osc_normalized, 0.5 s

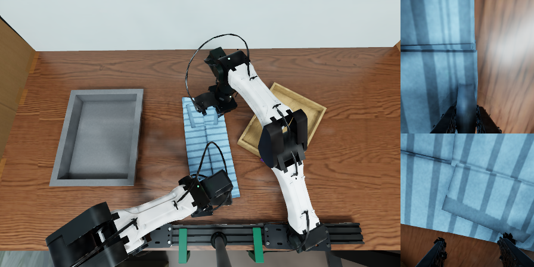R 425 -7 70, -8 16 -98, 92 38 -1, 36. L 110 47 21, 1 -9 -100, -99 -11 0, 12. Camera 64 35 799, 35 3 -94, 1 -100 -3

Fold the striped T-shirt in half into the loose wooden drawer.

[0.000, 0.000, 0.000, 0.000, 0.000, 0.000, 0.20, -0.015, -0.008, 0.501, -0.008, 0.001, 0.000, 1.00]
